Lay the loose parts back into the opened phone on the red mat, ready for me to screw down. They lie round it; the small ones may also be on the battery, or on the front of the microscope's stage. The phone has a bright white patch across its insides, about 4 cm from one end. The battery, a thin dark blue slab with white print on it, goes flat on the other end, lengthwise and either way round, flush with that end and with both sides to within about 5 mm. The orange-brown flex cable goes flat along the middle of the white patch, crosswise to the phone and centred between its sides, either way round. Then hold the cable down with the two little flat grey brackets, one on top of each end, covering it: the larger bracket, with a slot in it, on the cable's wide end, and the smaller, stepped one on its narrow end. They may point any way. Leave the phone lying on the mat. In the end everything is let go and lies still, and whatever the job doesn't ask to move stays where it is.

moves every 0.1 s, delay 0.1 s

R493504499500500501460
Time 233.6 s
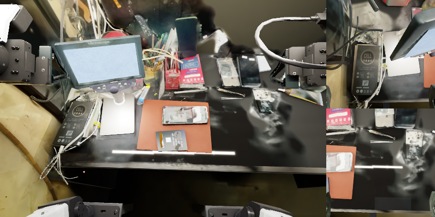C560 R572566307501588548600499501098 L436566309502588548600498498098

R486509499500499501460
R471517497499499501460
R458521494500499500470
R445530491499500500482
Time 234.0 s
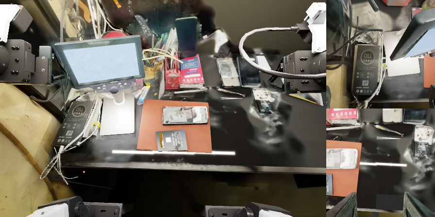C560 R563573307497590544600500506034 L436566309502588548600498498098

R439537490498502499495
R434545490496504499500
R432549491496506499500
R432553492496507499500
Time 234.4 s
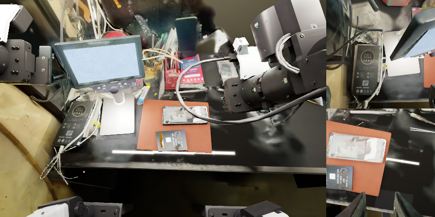C560 R538589303494592539599500515029 L436566309502588548600498498098

R432558493494508499500
R436559493494507498500
R440557494494507498500
R450554495495506499500
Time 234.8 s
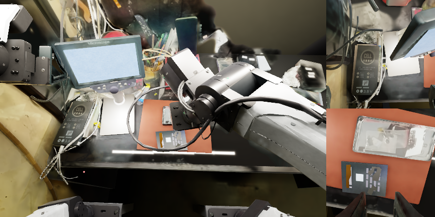C560 R513609300496595531599499516029 L436566309502588548600498498098

R459553496495505499500
R475548497496504499500
R486544497496502499500
R494532497497502499500
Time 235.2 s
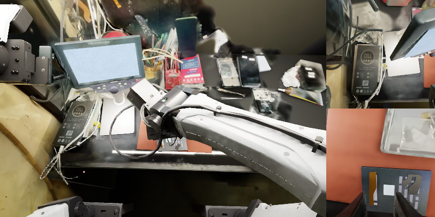C560 R503627300498597526599498514029 L436566309502588548600498498098

R496523497
R496512498
R496505498
R496502498
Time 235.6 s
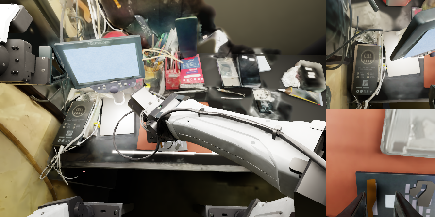C560 R503632300500597524599497513029 L436566309502588548600498498098

R496502498
R496502498
R496502498
R496501498
R498501499
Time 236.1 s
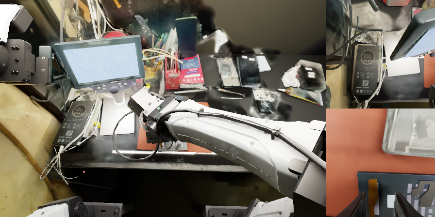C560 R502632299499597524599498513029 L436566309502588548600498498098

hold
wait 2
R499503499
R498505497
R498510495
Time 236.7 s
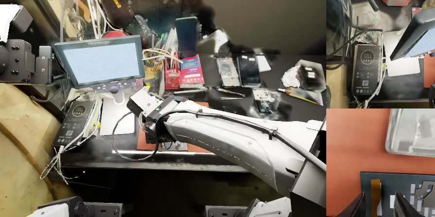C560 R501633299498597525599499513029 L436566309502588548600498498098

R499512494
R500512496
R501510497
R501508499
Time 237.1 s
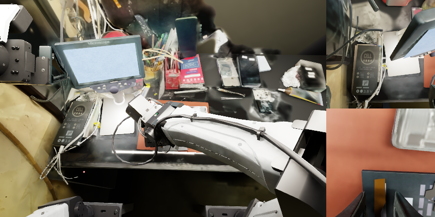C560 R501637298498597524599499513029 L436566309502588548600498498098

R501506499
R502506498
R503506498
R503506498
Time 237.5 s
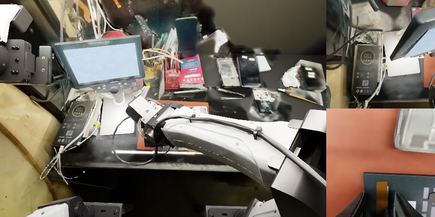C560 R500637298497597525599499513029 L436566309502588548600498498098

R503506498
R503506498
R503506497
R503506497
R504506498
R504506497
R503506497
R503506498498500498478
R504506498498500498478
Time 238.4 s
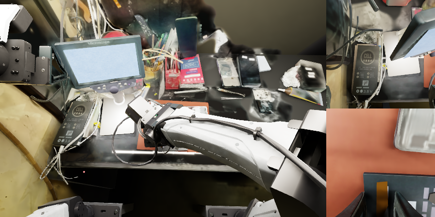C560 R500637298497597526599499513016 L436566309502588548600498498098

R504506497498500499491
R504506496
R504506496
R504506496
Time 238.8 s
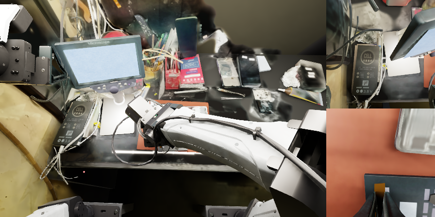C560 R500637298497597526599499513009 L436566309502588548600498498098

R503499498500500500500
R501491500502500502500
R499480502504500504500
R498469503505500506500
R504461507505500505500
R510458511504500504500
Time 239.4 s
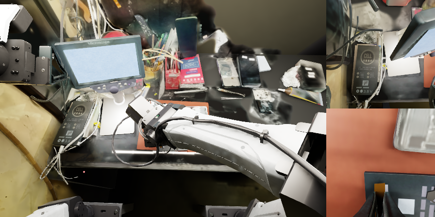C560 R500634298495596527599501513009 L436566309502588548600498498098

R527464526503502502500
R540468541503502502500
R553472551503502501500
R558475553503500500500
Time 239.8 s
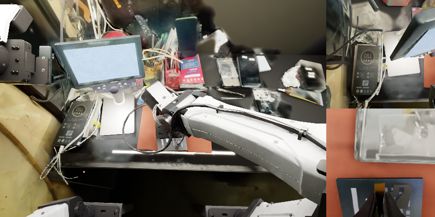C560 R512630304499597525600500506009 L436566309502588548600498498098

R554480550502498500500
R549485546501497500500
R531492533500496500500
R518496521500496500500
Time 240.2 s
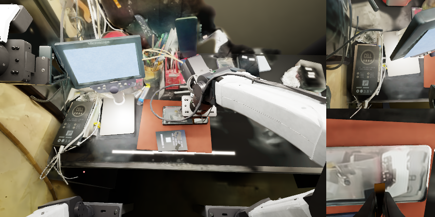C560 R532629318502597523600498499009 L436566309502588548600498498098

R506494512502496501500
R501491510503496501500
R499489510503497501500
R500489510503498501500
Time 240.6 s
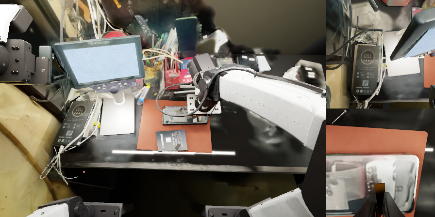C560 R535630320502598521600497501009 L436566309502588548600498498098

R500489510503498501500
R500488510504498501500
R500487510504498501500
R500489509504499501500
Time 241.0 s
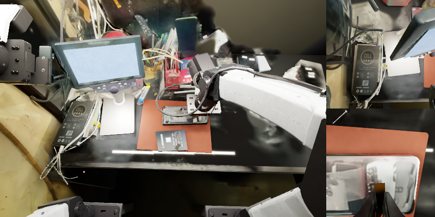C560 R535630320502598521600498502009 L436566309502588548600498498098

R500491507503499501500
R500494503
R500495502
R500496501
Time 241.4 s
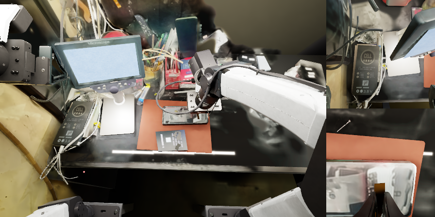C560 R535629322501597523600498503009 L436566309502588548600498498098

R500496501
R500496501
R500496501
R500497501
hold
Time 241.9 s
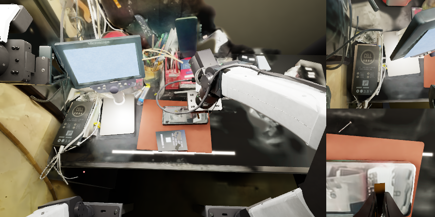C560 R535628322501597524600498503009 L436566309502588548600498498098

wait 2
R500502500
R500505501
R501509502
R501514501
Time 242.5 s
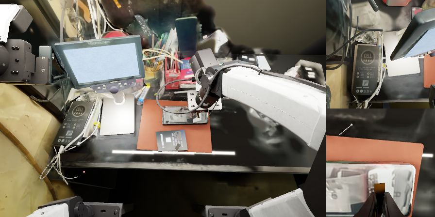C560 R534628323500597525600499503009 L436566309502588548600498498098

R502518499
R503523495496500499500
R504526491494500498500
R504528489493500498500
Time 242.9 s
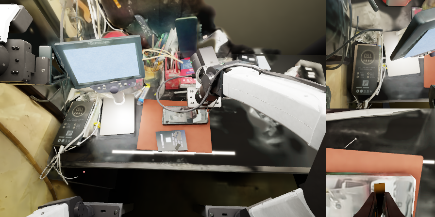C560 R534628326499596530600500503009 L436566309502588548600498498098

R504528489493500498500
R504527488493500498500
R504525488493500498500
R504523488493500497500
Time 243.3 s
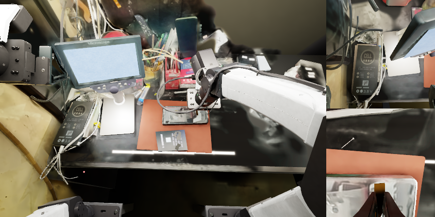C560 R534629326499596529600501502009 L436566309502588548600498498098

R503522489494500498500
R503522489494500498500
R503522489494500498500
R503517490495500498500
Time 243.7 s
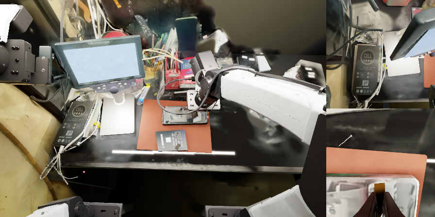C560 R534632325499596527600500502009 L436566309502588548600498498098

R502509495497500499500
R500503498
hold
hold
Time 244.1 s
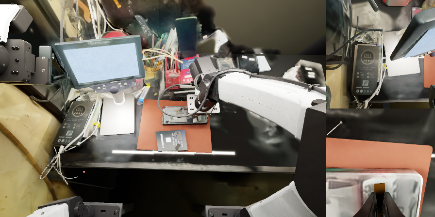C560 R535635323500597524600499502009 L436566309502588548600498498098

hold
R500500500500500500530
R500500500500500500530
R500500500500500500516
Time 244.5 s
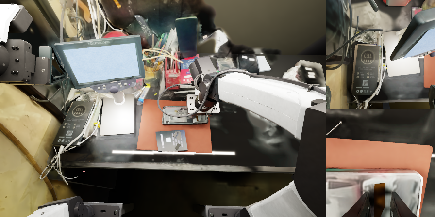C560 R535635323501597524600499502030 L436566309502588548600498498098

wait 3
R499495501502500500500
R499490503503500501500
R499481505506500502500
R498473506509500503500
R491468495509502503500
R486467483507505503500
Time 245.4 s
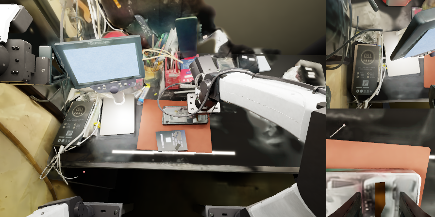C560 R535632324500596527600500502038 L436566309502588548600498498098

R477475463503509502500
R472482450500513501500
R471489443499518500500
R471491443500522500500
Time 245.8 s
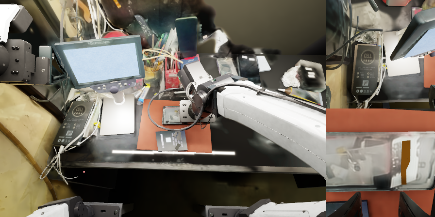C560 R524627308500597525600501499038 L436566309502588548600498498098

R476498448501524500500
R480503455502525499500
R490509471502523499500
R496512485503521499500
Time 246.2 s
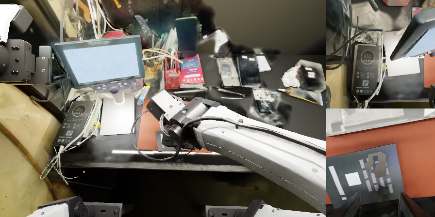C560 R514629291504598521598499483038 L436566309502588548600498498098

R503512495503516498500
R504511499503510498500
R503505502503506499500
R503501502503503498500
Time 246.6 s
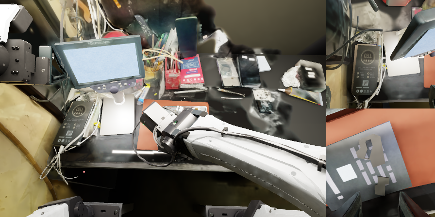C560 R515633289508598520596498472038 L436566309502588548600498498098

R502499503503502498500
R502498503503502498500
R502498503503502498500
R502498503503501498500
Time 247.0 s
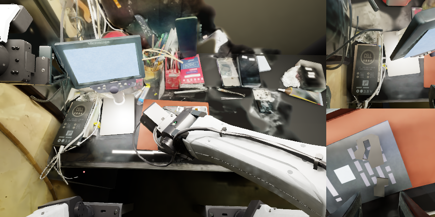C560 R515633289508598520595498470038 L436566309502588548600498498098

R502498502503501499500
R501498502
hold
hold
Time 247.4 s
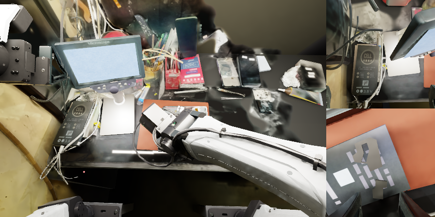C560 R515633289510597522595497469038 L436566309502588548600498498098

hold
hold
R499502499
R499504499500498501500
R499507498
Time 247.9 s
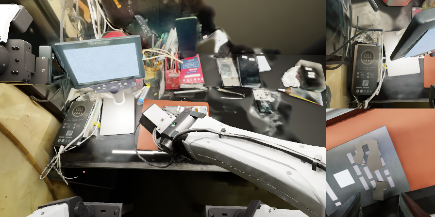C560 R515634289510597523595498469038 L436566309502588548600498498098

R500509498
R500509498499498499500
R500509498499498499500
R500509498498498499500
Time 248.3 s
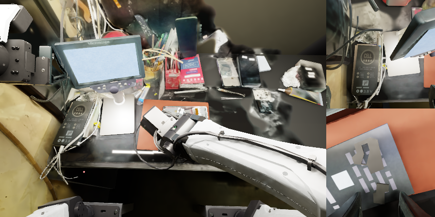C560 R515636289508597524595499470038 L436566309502588548600498498098

R501510498498498498500
R501508498498498498500
R501506498498498499500
R501504498
